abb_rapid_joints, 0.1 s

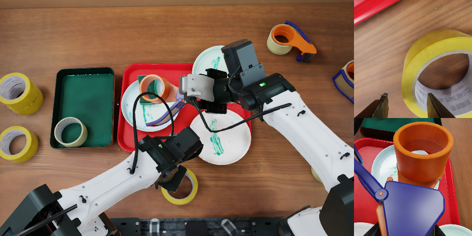R joints 26 93 70 -32 -32 -59, 330 10 194, 21 69 -69, 96 -2 28, 37. L joints -51 83 46 -53 0 -21, 144 81 72, 0 0 -100, -48 -88 0, 35. Camera 27 36 890, 33 1 -94, 0 -100 -2
T_ROB_R: MoveAbsJ [26.4,93.4,70.5,-31.6,-32.4,-59.0], vmax, fine, tool0;
T_ROB_R: g_MoveTo 36.7;
T_ROB_L: MoveAbsJ [-50.7,82.9,46.4,-53.4,0.0,-20.7], vmax, fine, tool0;
T_ROB_L: g_MoveTo 35.1;

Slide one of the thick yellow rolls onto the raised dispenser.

T_ROB_R: g_MoveTo 0.0;
T_ROB_L: MoveAbsJ [-50.7,84.3,44.6,-50.7,0.0,-20.8], vmax, fine, tool0;
T_ROB_L: g_MoveTo 36.1;
